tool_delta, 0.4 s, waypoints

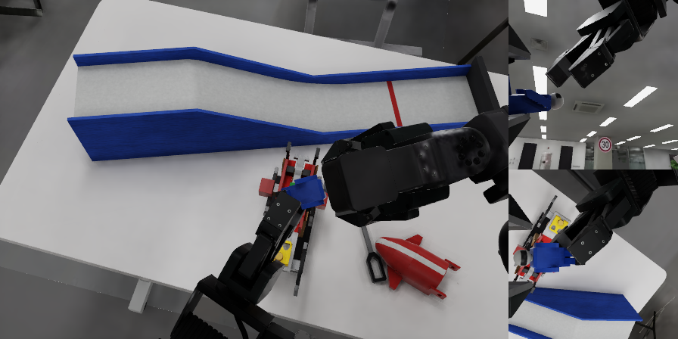R 101 527 242, -46 86 21, -25 -36 90, 52. L 45 564 235, 48 -49 72, 26 87 41, 54. Camera 853, 0 90 44, 100 0 0

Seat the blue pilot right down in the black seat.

R499501507500500500501 L505498503501500501460
